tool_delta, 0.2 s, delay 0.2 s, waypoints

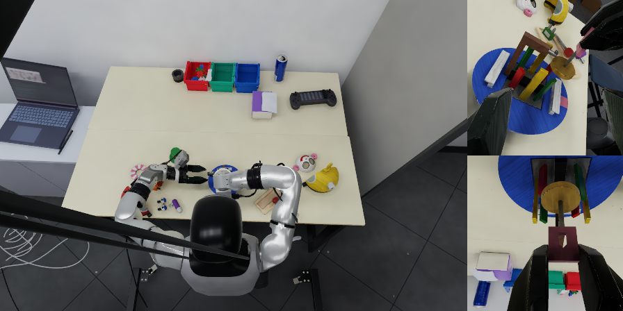R -52 904 397, -1 87 49, -100 2 -5, 20. L -129 927 410, 96 27 7, 20 -49 -85, 64. Camera 1058, -2 88 47, 100 2 0

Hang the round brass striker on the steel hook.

R496501503500500499480 L500500500500500500501
